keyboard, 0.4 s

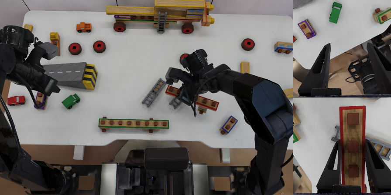R 125 866 309, -37 92 11, 40 5 91, 31. L -282 702 272, 13 98 13, 88 -5 -48, 53. Camera 954, 0 95 32, 100 0 0

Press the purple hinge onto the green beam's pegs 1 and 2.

R> a20 r3 s16 i1 q5 j1 x31 L> a36 f30 w8 k3 q7 j2
